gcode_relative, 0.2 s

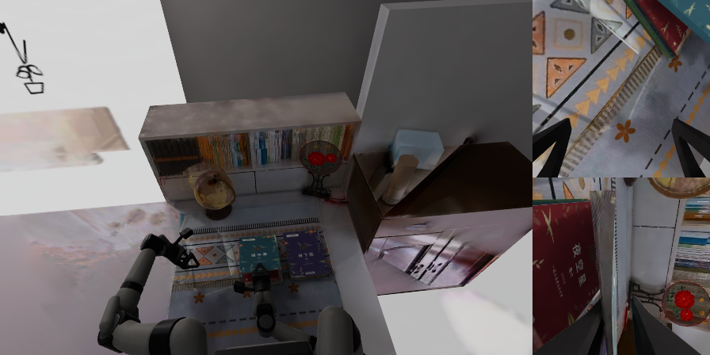R 436 -2 110, 95 4 -30, 30 -1 95, 23. L 473 278 142, -2 -58 -82, -64 -62 45, 89. Camera -113 -13 1204, 70 -4 -71, -8 -100 -3

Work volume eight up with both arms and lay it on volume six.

T1 G91 G1 X-3.0 Y-0.3 Z-8.8 A-0.3 B4.6 C0.2 S46.4
T2 G91 G1 X0.2 Y-0.3 Z0.2 A0.0 B0.0 C0.0 S89.4
